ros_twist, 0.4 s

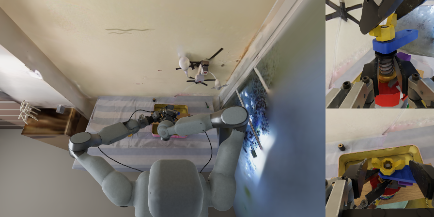R 517 -18 267, 69 -14 -71, -20 -98 0, 59. L 519 -16 213, 42 -89 -17, -90 -43 0, 20. Camera 36 25 1293, 43 1 -90, 0 -100 -1

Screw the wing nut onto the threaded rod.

right_twist: {linear: {x: -0.001, y: 0.006, z: -0.002}, angular: {x: 0.00, y: 0.00, z: 0.21}}
right_gripper: {position: 0.064}
left_twist: {linear: {x: 0.000, y: 0.000, z: 0.000}, angular: {x: 0.00, y: 0.00, z: 0.00}}
left_gripper: {position: 0.004}
